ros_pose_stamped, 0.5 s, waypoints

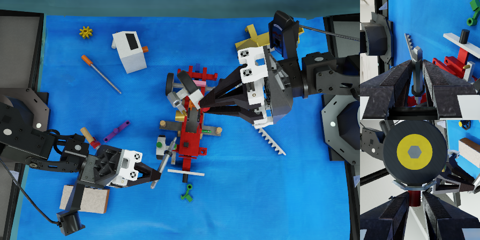R -22 -28 288, -9 93 -36, -22 -37 -90, 12. L -137 68 157, -22 -85 -48, -8 51 -86, 10. Camera -136 20 657, 23 -1 -97, 1 -100 1
right_pose: {position: {x: -0.0216, y: -0.0282, z: 0.2878}, orientation: {x: -0.822, y: 0.069, z: 0.100, w: 0.556}}
right_gripper: {position: 0.0123}
left_pose: {position: {x: -0.1369, y: 0.0677, z: 0.1567}, orientation: {x: -0.022, y: -0.860, z: 0.496, w: 0.114}}
left_gripper: {position: 0.0100}

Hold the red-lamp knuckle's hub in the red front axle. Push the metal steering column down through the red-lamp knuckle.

right_pose: {position: {x: -0.0403, y: -0.0807, z: 0.2768}, orientation: {x: -0.725, y: 0.299, z: 0.267, w: 0.560}}
right_gripper: {position: 0.0000}
left_pose: {position: {x: -0.1158, y: 0.0333, z: 0.1762}, orientation: {x: 0.268, y: -0.774, z: 0.540, w: 0.194}}
left_gripper: {position: 0.0000}
